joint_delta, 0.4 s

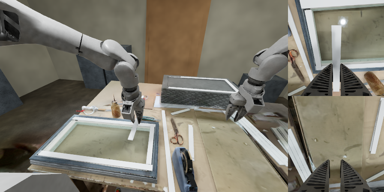R joints 45 -65 -146 -83 -30 55 40, 262 -450 131, 17 -5 -98, 26 96 -1, 33. L joints -33 36 127 -111 16 -24 -53, 246 79 130, 25 -4 -97, 19 98 1, 22. Base. Camera -234 28 573, 86 1 -51, 1 -100 -1

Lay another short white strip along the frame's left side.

R500500500500500500500501 L478580536469551466521497 B500500500
